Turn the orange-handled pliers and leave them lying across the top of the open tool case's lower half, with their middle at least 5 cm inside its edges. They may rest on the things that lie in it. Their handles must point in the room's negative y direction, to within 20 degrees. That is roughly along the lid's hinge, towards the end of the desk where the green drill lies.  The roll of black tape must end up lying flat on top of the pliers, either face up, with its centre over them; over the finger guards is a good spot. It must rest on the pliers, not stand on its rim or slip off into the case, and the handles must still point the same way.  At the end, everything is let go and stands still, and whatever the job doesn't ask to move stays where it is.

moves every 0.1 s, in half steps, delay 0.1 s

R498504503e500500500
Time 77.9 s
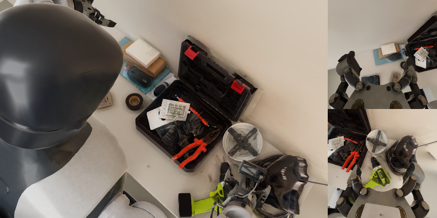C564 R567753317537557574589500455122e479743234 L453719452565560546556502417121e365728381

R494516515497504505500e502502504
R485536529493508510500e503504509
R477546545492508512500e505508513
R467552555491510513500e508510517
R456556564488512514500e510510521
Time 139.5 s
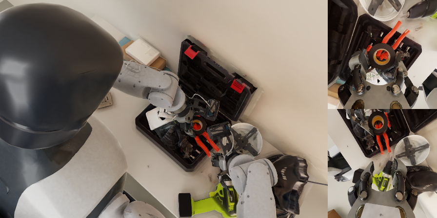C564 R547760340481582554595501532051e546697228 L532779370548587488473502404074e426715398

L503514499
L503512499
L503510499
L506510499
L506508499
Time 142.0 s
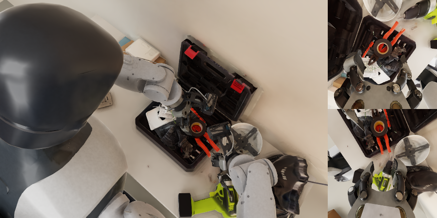C564 R547760340481582554595501532051e546697228 L525767372548587489474502404096e419711403

L426440529
L426444529
L427444528
L441454522
L455464520
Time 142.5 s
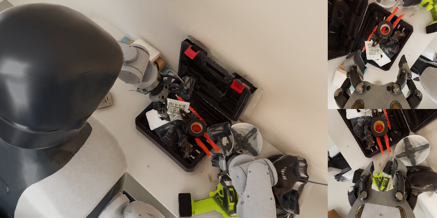C564 R547760340481582554595501532051e546697228 L507754379548587489474502403096e404706410

L476480510
L492492504
hold
hold
hold
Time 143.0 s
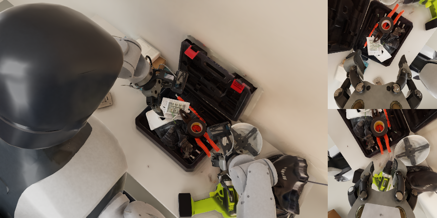C564 R547760340481582554595501532051e546697228 L504752380549587489474502403096e399705411

hold
hold
hold
hold
hold
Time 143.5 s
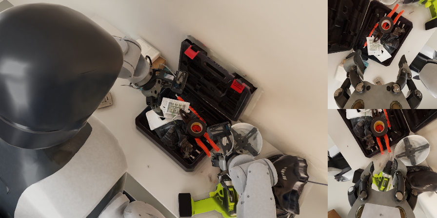C564 R547760340481582554595501532051e546697228 L504751380548587489474502404096e399705412

hold
hold
hold
hold
hold
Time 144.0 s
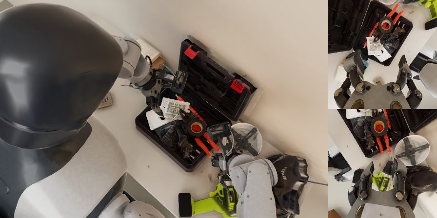C564 R547760340481582554595501532051e546697228 L504751380548587489474502404096e399705412

done
